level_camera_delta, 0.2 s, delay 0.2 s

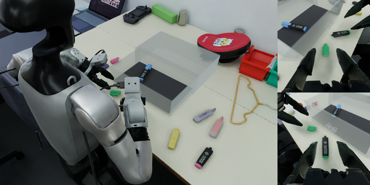R -22 601 575, -4 59 81, 100 0 5, 51. L -113 604 675, 78 62 -11, -13 -2 -99, 52. Camera 667, 0 70 71, 100 0 0

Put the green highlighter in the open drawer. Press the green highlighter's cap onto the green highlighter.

R502504497499501501501 L500500500
